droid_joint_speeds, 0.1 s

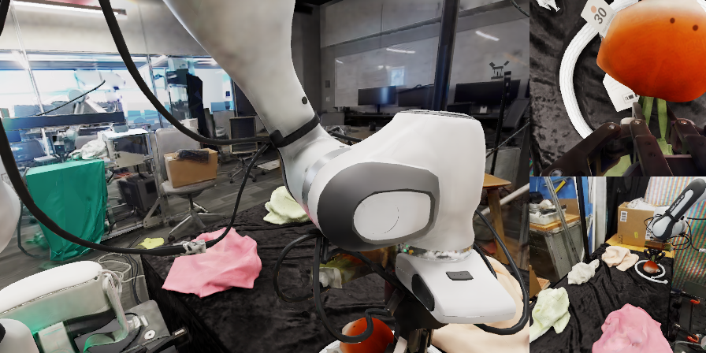R joints -8 11 -14 -142 3 152 53, 437 -186 49, -2 -1 -100, 98 21 -2, 21. Camera 157 -314 423, 50 81 -29, 83 -54 -8

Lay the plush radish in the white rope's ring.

[0.00, -0.01, 0.00, 0.00, -0.01, -0.01, 0.00, 1.00]
